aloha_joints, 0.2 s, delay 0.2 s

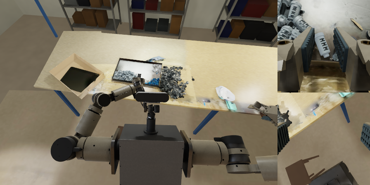R joints 136 37 157 97 125 -109 -98, 175 -519 368, 55 0 -83, -53 -77 -35, 76. L joints -65 113 38 -42 -101 54 -63, 627 76 32, 62 -6 -78, -9 -100 0, 22. Camera -166 37 1035, 55 4 -83, 4 -100 -2
[-1.126, 1.975, 0.656, -0.730, -1.764, 0.945, -1.106, 0.29, 2.368, 0.640, 2.734, 1.696, 2.182, -1.904, -1.702, 1.00]

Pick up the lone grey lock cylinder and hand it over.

[-1.118, 1.976, 0.663, -0.729, -1.760, 0.939, -1.113, 0.30, 2.368, 0.640, 2.734, 1.696, 2.182, -1.904, -1.702, 1.00]
